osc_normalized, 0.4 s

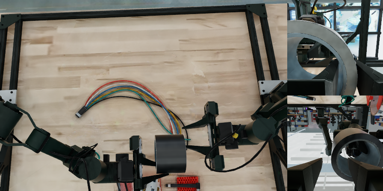R -123 -131 168, 1 100 -1, -100 1 -1, 47. L -210 -63 171, -1 -99 13, -100 1 -1, 17. Camera -234 -5 953, 29 -1 -96, -4 -100 0

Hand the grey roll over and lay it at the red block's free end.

[-0.001, 0.118, 0.000, 0.010, -0.001, 0.002, -0.02, -0.002, 0.001, 0.001, 0.000, 0.000, 0.000, 1.00]
